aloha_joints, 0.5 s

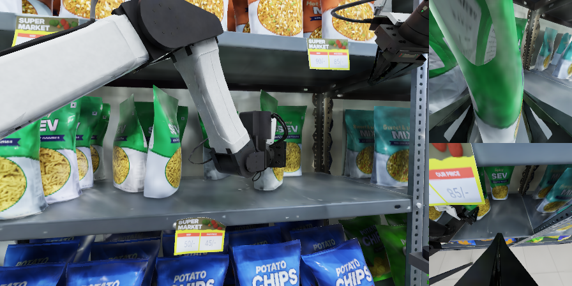R joints -16 31 51 -54 -11 -8, 204 -323 275, 84 -4 -55, -4 -100 0, 0. L joints -56 143 83 61 -27 1, 412 -182 112, 87 -49 1, -49 -87 -2, 66. Camera -150 64 156, 99 -16 -3, -16 -99 0
[-0.985, 2.502, 1.446, 1.067, -0.467, 0.023, 0.67, -0.271, 0.542, 0.884, -0.936, -0.189, -0.132, 0.00]

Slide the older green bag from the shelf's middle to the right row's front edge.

[-0.995, 2.481, 1.437, 1.054, -0.342, 0.017, 0.62, -0.271, 0.542, 0.884, -0.936, -0.189, -0.132, 0.00]
